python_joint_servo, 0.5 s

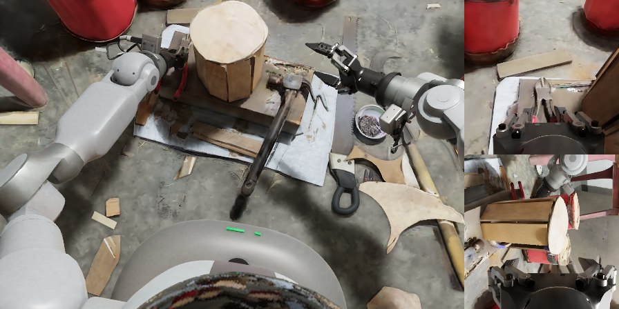R joints 12 38 -72 84 -25 23 6, 575 -54 378, 38 82 -42, 18 38 91, 95. L joints 32 -58 11 -57 -55 30 -6, 648 287 119, 61 -11 -78, -7 -99 8, 34. Camera 118 19 1265, 23 5 -97, 22 -98 0
right.servo_j([0.216, 0.670, -1.251, 1.467, -0.435, 0.410, 0.099])
right.gripper.move(0.095)
left.servo_j([0.550, -1.016, 0.186, -0.993, -0.961, 0.517, -0.106])
left.gripper.move(0.034)

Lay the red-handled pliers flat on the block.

right.gripper.move(0.096)
left.servo_j([0.543, -1.021, 0.197, -0.978, -0.958, 0.497, -0.114])
left.gripper.move(0.049)
